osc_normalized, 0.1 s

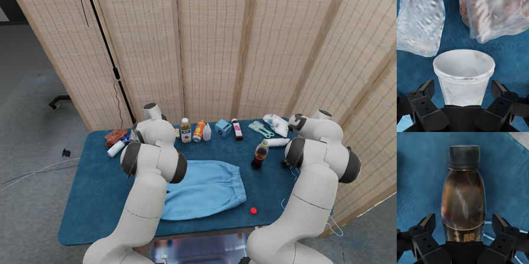R 561 -572 33, -16 22 -96, -83 -56 1, 81. L 673 194 39, -11 -12 -99, 83 -56 -2, 82. Camera -107 28 1098, 65 -3 -76, -6 -100 -1

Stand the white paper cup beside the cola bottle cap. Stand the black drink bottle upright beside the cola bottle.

[0.000, 0.000, 0.000, 0.007, -0.002, -0.001, 0.06, 0.004, -0.001, -0.002, 0.000, 0.000, 0.000, 0.04]
